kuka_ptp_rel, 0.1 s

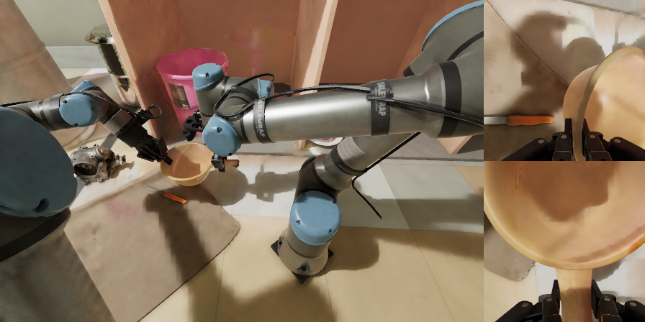R joints -55 -68 -131 -72 90 -12, 327 -246 153, 0 -1 -100, 72 -70 1, 35. L joints -106 -116 -85 -90 61 35, 465 -104 145, -44 -41 -80, -56 -57 60, 11. Camera -128 -12 692, 57 -39 -72, -59 -81 -3

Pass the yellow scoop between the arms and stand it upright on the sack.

R: PTP_REL {A1 -0.12, A2 0.26, A3 0.08, A4 0.19, A5 0.19, A6 -0.12}
R: GRIP(64.1)
L: PTP_REL {A1 -0.05, A2 0.08, A3 -0.08, A4 0.00, A5 -0.16, A6 0.01}
L: GRIP(0.0)
